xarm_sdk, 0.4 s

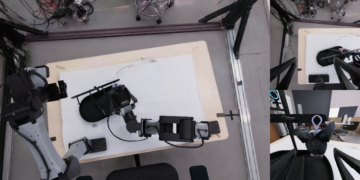R 232 99 113, 96 28 -1, 28 -96 1, 97. L 273 352 308, 46 -1 -89, 1 -100 2, 98. Camera 74 40 1040, 19 -3 -98, -15 -99 0
right.set_servo_cartesian([232.5, 98.9, 113.1, 143.3, -89.0, 53.1])
right.set_gripper_position(839)
left.set_servo_cartesian([272.9, 352.2, 308.2, 178.6, -27.6, 1.3])
left.set_gripper_position(850)

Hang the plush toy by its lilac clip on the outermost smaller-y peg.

right.set_servo_cartesian([192.1, 83.3, 119.1, 172.2, -89.4, 23.2])
right.set_gripper_position(850)
